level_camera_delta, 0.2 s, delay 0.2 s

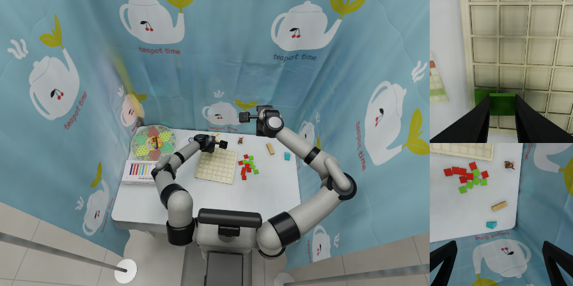R 229 896 644, 2 95 31, 5 -31 95, 89. L 4 1277 729, 18 98 6, -18 9 -98, 24. Camera 1314, 2 85 52, 100 -2 0

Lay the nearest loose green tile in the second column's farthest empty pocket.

R500500500 L498508497500501500495
